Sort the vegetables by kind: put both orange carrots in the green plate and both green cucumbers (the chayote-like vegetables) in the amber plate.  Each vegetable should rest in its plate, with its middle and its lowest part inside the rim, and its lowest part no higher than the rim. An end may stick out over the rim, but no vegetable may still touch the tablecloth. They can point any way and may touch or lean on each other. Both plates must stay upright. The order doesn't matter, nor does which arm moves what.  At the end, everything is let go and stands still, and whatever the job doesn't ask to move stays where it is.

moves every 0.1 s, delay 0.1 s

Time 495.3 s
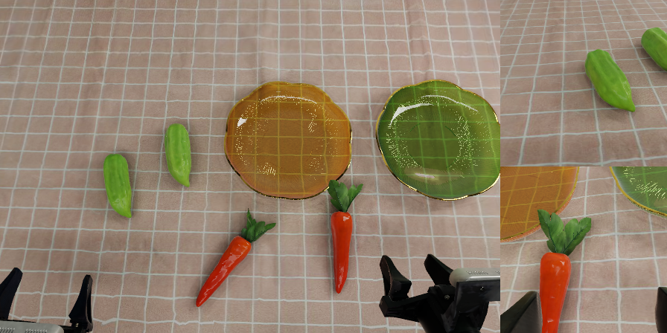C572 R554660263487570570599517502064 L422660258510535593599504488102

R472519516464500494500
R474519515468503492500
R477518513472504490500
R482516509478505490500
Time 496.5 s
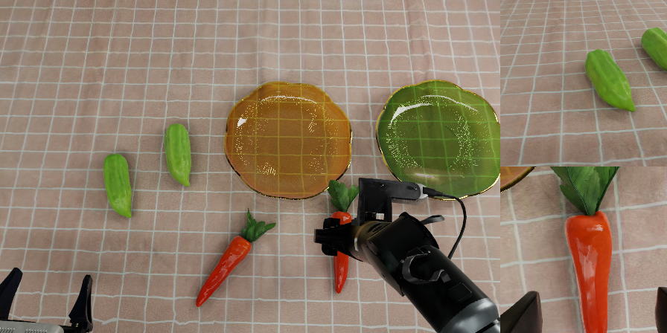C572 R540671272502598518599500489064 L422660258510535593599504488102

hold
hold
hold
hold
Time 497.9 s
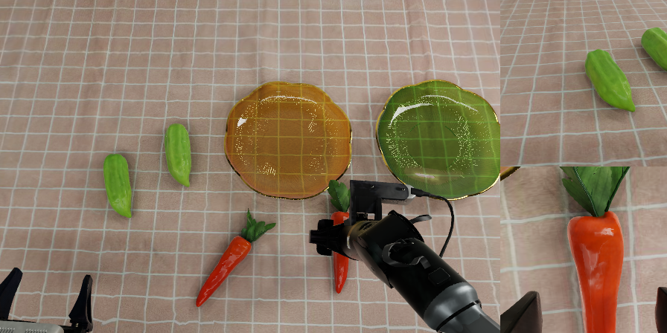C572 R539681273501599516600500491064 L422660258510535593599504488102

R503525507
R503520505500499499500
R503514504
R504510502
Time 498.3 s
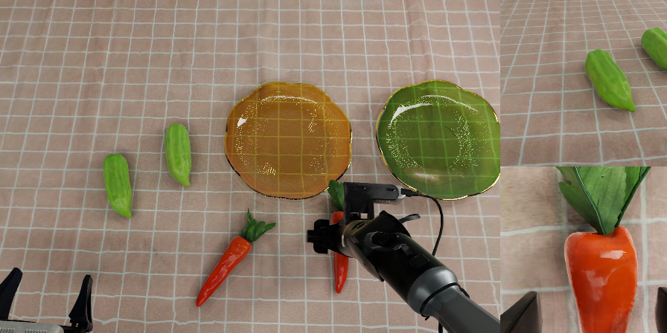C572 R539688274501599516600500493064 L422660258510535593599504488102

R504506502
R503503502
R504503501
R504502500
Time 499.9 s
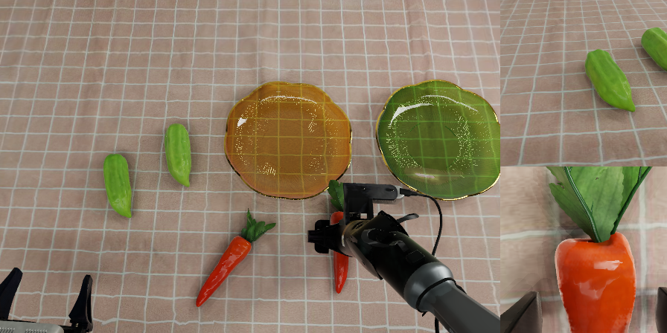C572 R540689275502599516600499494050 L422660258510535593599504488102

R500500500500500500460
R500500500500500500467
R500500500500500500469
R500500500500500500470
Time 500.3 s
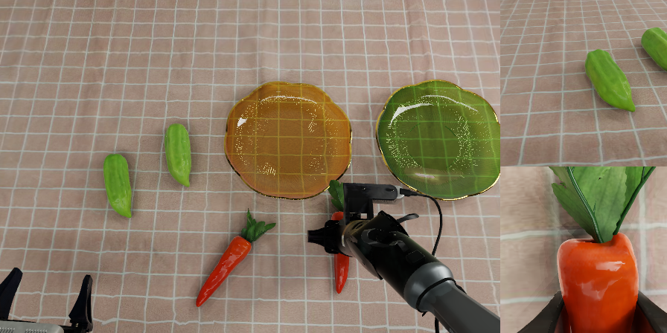C572 R540689275502599516600499494031 L422660258510535593599504488102

R500500500500500500470
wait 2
R501490502502500501490
R503480504503500501490
R513466516505501500490
R523456526506502499490
R536456542503502498490
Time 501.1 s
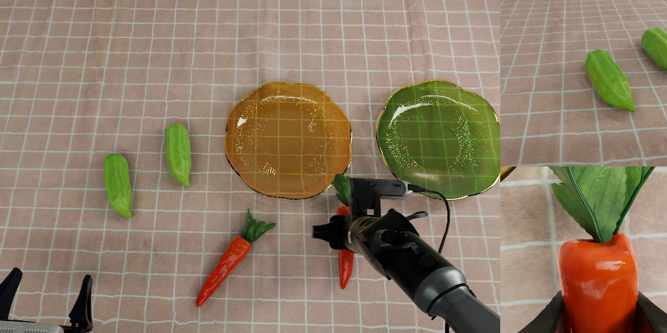C572 R544682279502598521600500492031 L422660258510535593599504488102

R545461553501501497490
R551472559
R553482560497498499490
R554493560497497500490
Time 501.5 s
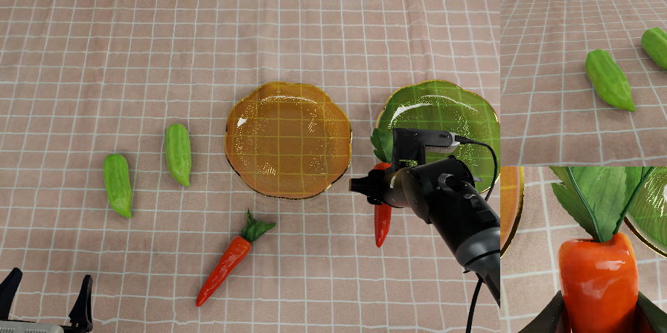C572 R561672298506597522599496489031 L422660258510535593599504488102

R553499561497496502490
R545510554498496503490
R538518547498496503490
R524526532498497503490
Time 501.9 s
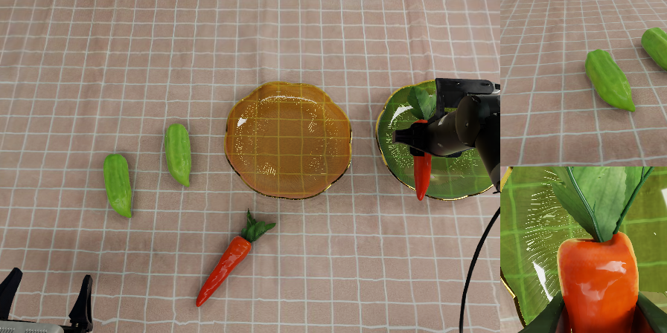C572 R579675316504598519600497492030 L422660258510535593599504488102

R515529522498497502490
R506524513498498502490
R501518510
R499510508
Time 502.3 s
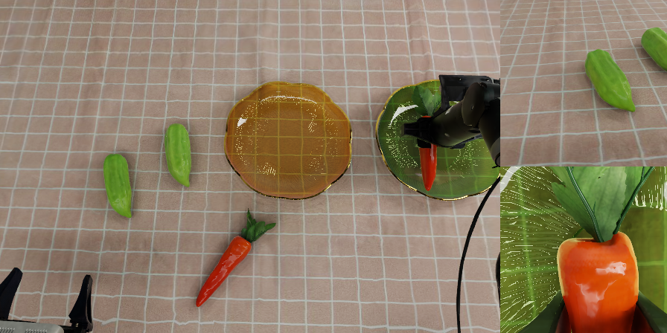C572 R584686319503599514600498494030 L422660258510535593599504488102

R498505508
R498501506
R497499504
R497498503
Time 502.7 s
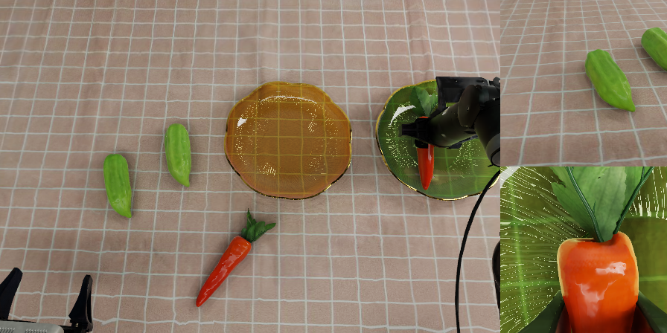C572 R584687321503599516600498495030 L422660258510535593599504488102

R497497503
R497497503
R497497502
R497497502
R497497502
R497497503
R497498502
R498498502
R498497502
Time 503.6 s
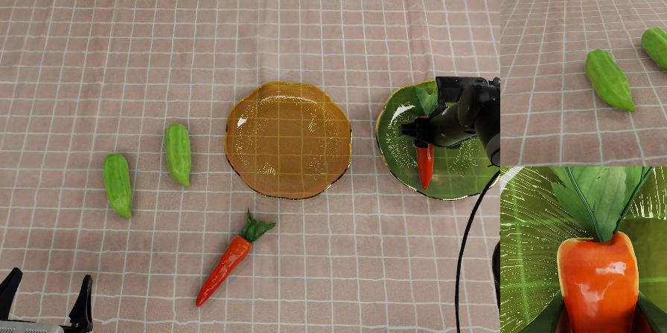C572 R584687321502599516600498495030 L422660258510535593599504488102

R498497502
R498498502
R498498502
R498498502501500501522
R498498502501500501522
R498498502501500501518
R498498502
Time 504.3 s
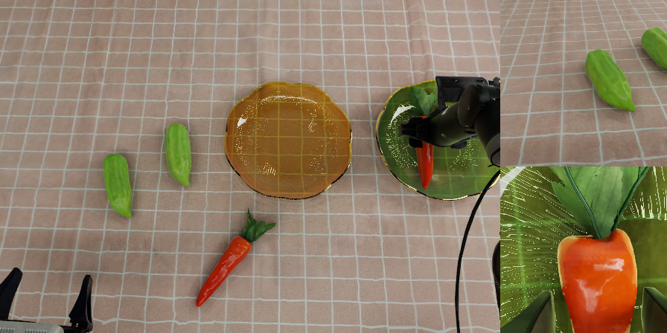C572 R584687321502599516600499494051 L422660258510535593599504488102

R498498502
R499498502
R499498501
R498487500501499500500
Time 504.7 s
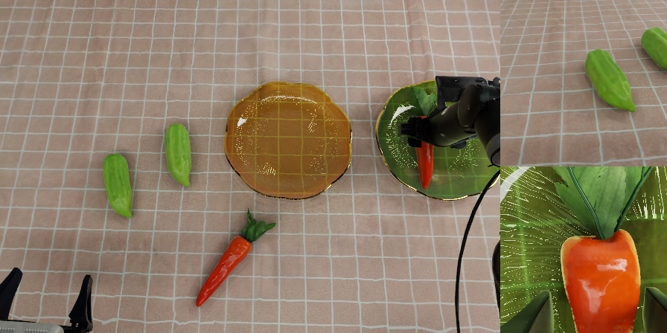C572 R583687321502599516600499494051 L422660258510535593599504488102

R497476500502498499500
R485460492501490499500
R473449484500483498500
R461452476498472497500
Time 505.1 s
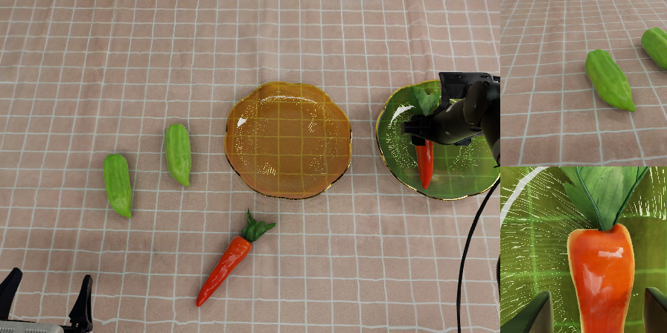C572 R581678320502598518600498501051 L422660258510535593599504488102

R452461471496465496500
R449475467495461496500
R449484465494460496500
R450490464494460497500
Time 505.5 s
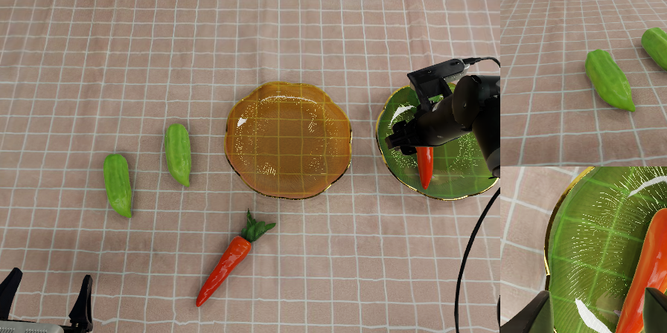C572 R566668312499599514591495540051 L422660258510535593599504488102

R450493464495459497500
R450495463496459498500
R450497463496459499500
R450498464496459499500
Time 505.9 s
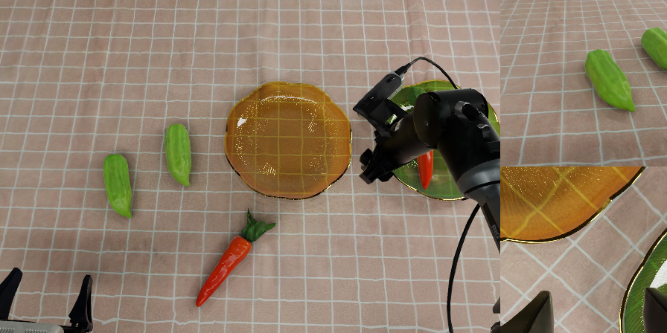C572 R550666302495599509564496577051 L422660258510535593599504488102

R450498464497459500500
R451499463497460500500
R451499463498460501500
R451500463498460501500
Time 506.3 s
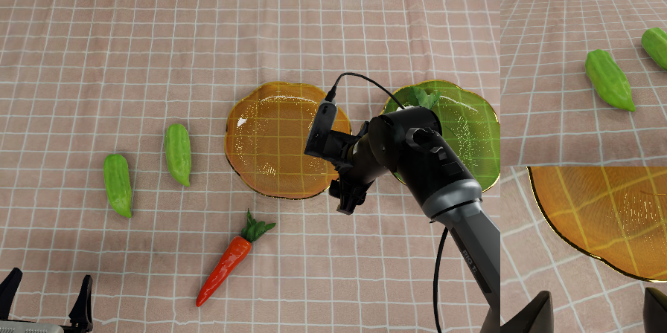C572 R533666293492600505524497597051 L422660258510535593599504488102

R451501463499459501500
R452502462499459502500
R453502462499459502500
R453503463500460503500
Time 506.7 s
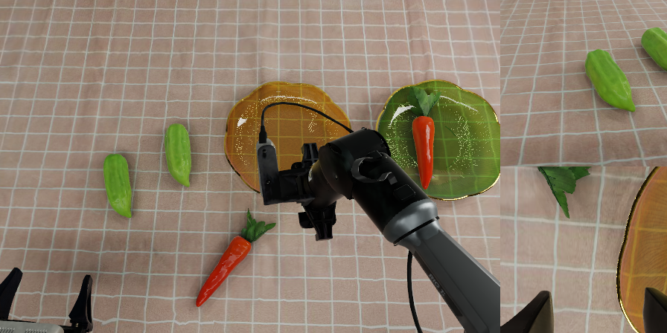C572 R516666284488599501479497598051 L422660258510535593599504488102

R452504464500460503500
R456506467500463503500
R460507471500467503500
R467505477501473503500
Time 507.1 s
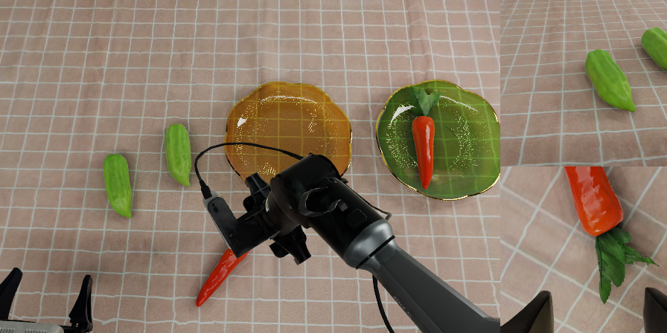C572 R502668273486599495441495581051 L422660258510535593599504488102

R471504481501477503500
R478503486501483503500
R482502489501486502500
R486501492500490502500
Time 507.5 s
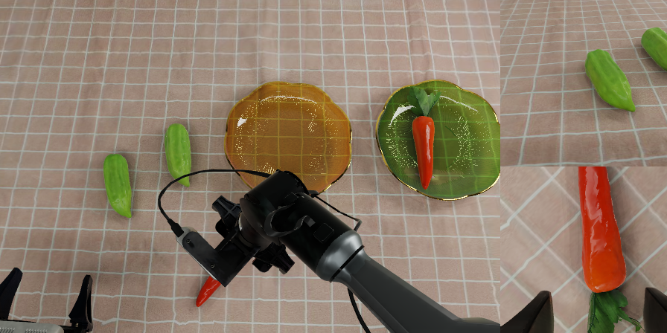C572 R495670269484598493425493566051 L422660258510535593599504488102

R489501494500493501500
R493501496500496501500
R495500496
R496500497
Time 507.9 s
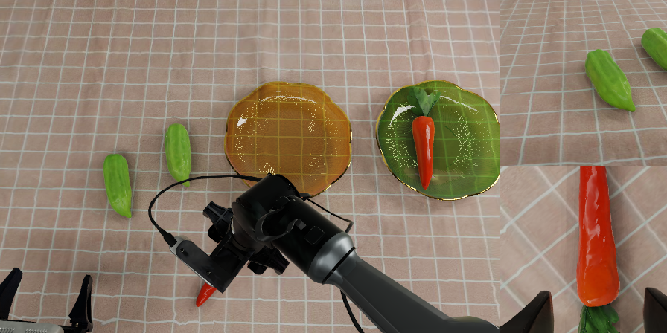C572 R493670268483598493422491562051 L422660258510535593599504488102

R497500497
R497500497
R497500497
R498500497
R498500497
R497500497
R497500497
R498500497
R498500497
R497500497
R496508496499499500513
R494515495499499500513
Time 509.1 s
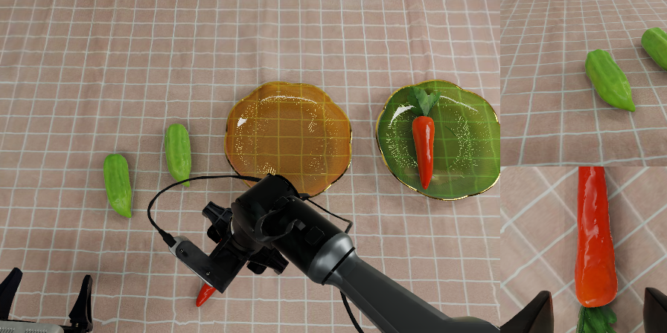C572 R492670268483598493422491562057 L422660258510535593599504488102

R492527494499499500507
R491536492
R492537492
R493534492
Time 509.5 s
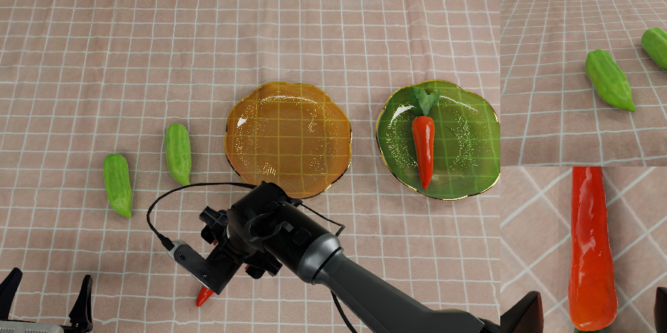C572 R490679267483598493422491562063 L422660258510535593599504488102

R494527494
R495521494
R497515495
R498511494
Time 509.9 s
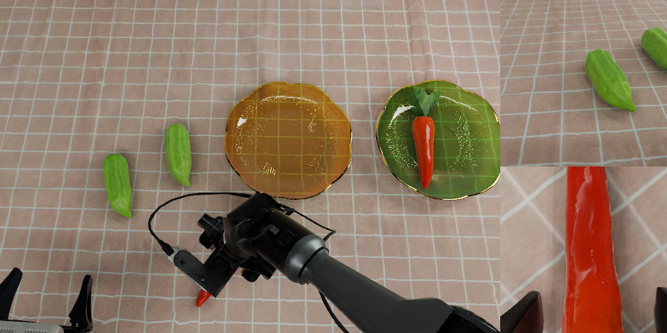C572 R488686267482598493422490562063 L422660258510535593599504488102

R499507494
R499505494
R500504495
R500503495
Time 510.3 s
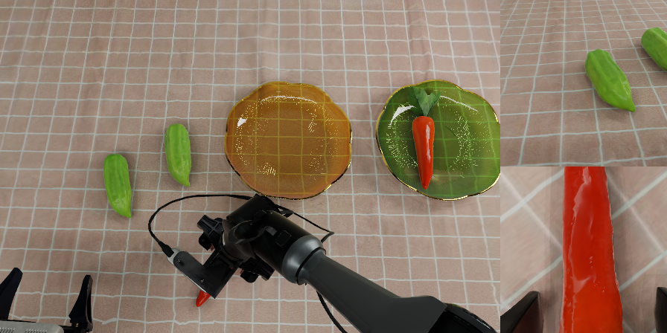C572 R488687267482598493422490562063 L422660258510535593599504488102

R500503495
R500503495
R500503495
R500503495
R500502495
R501501496
R501501498
hold
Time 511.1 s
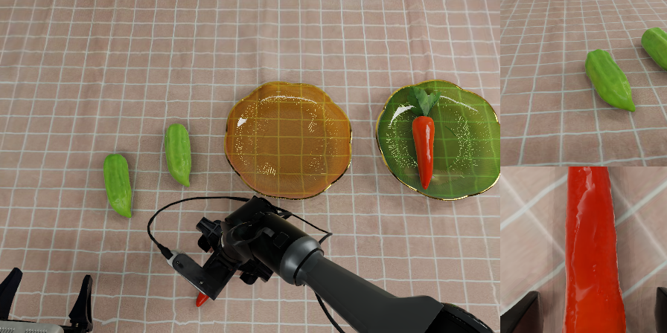C572 R488688266483598493422491561063 L422660258510535593599504488102

hold
R501500499500500500460
R501500499500500500460
R501500499500500500460
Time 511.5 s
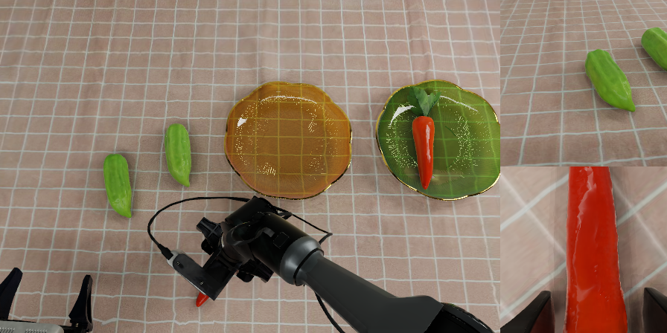C572 R488688266483598492422491562033 L422660258510535593599504488102

R500500500500500500468
R500499500500500500469
R500499500500500500470
R500499500500500500470
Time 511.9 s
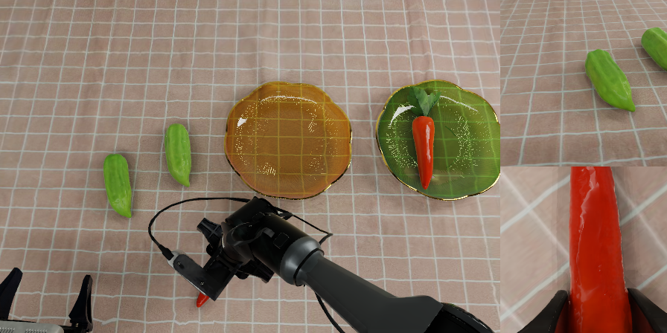C572 R488688266483598492422491562031 L422660258510535593599504488102

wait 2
R503490502
R506481503500502501490
R521469512500510500490
R536461521500518499490
R551464529498529496490
R559471531497536494490
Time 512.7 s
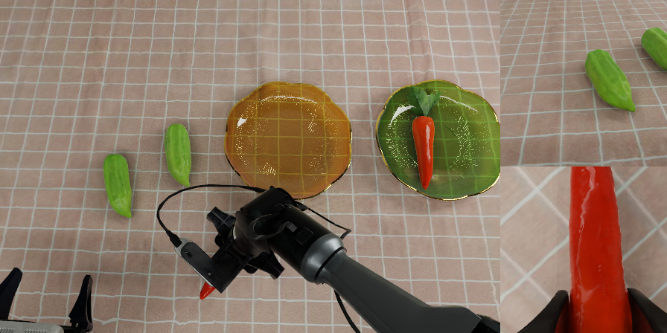C572 R496678270481598495432491573031 L422660258510535593599504488102

R564479531496540493490
R565483531496542493490
R565486532497542494490
R565488532498543494490
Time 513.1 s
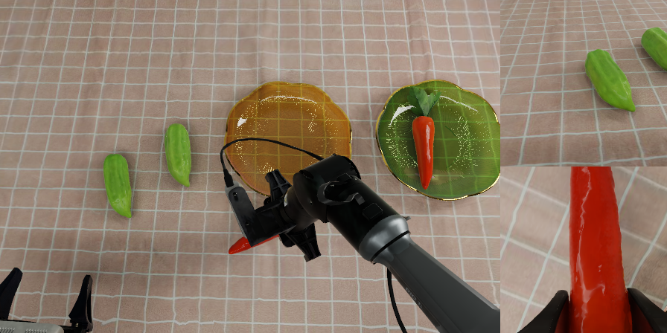C572 R516672280485599498471498596031 L422660258510535593599504488102

R565489531499543495490
R565489531499543496490
R565490532500542496490
R564490533501542497490
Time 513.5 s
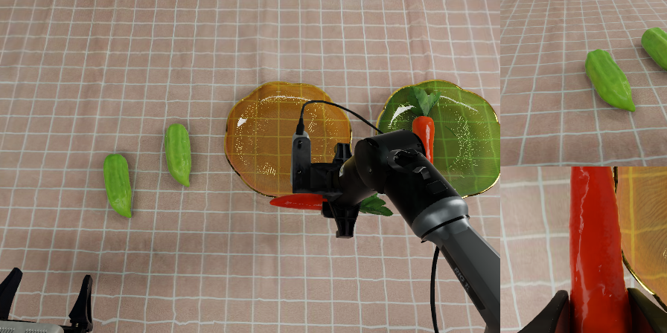C572 R536669289489599501518501598031 L422660258510535593599504488102

R564490535502543497490
R564492535502543498490
R565496534502543499490
R565498533502543499490
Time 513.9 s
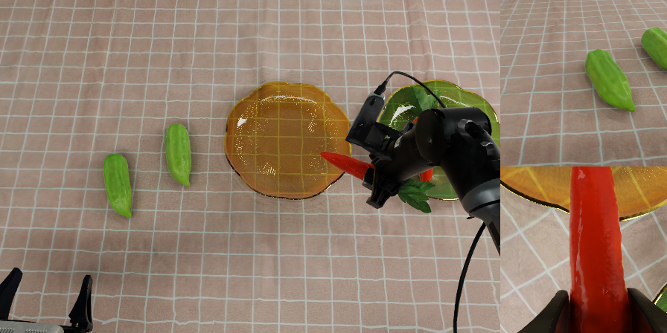C572 R556667299493599508561498579031 L422660258510535593599504488102

R565501534503543500490
R565503534504543500490
R565507534504542501490
R565510535505542501490
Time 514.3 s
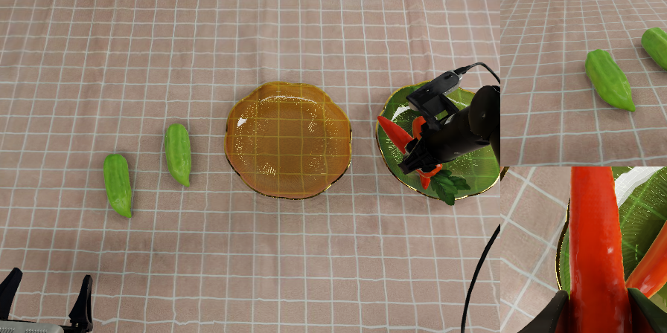C572 R576669308496599511591499542031 L422660258510535593599504488102

R560517533505538501490
R554522530505535501490
R542526523504526501490
R533527518503519500490
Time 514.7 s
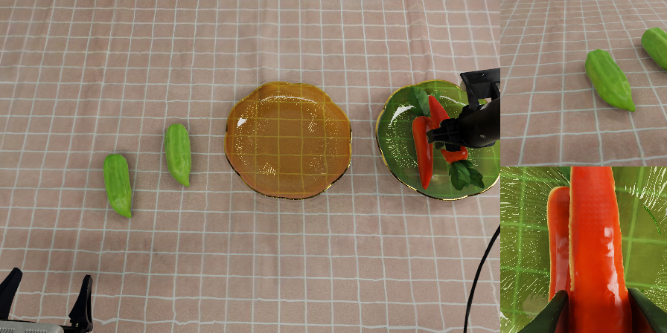C572 R592677316499599515600501504031 L422660258510535593599504488102

R522523513503511499490
R515519510502506499490
R511512507502503498490
R509508504502502498490
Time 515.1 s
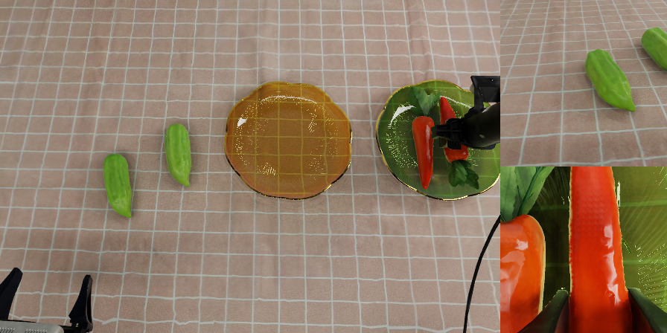C572 R596685319499599515600501496031 L422660258510535593599504488102

R508503503
R507501502
R507501501
R506501501
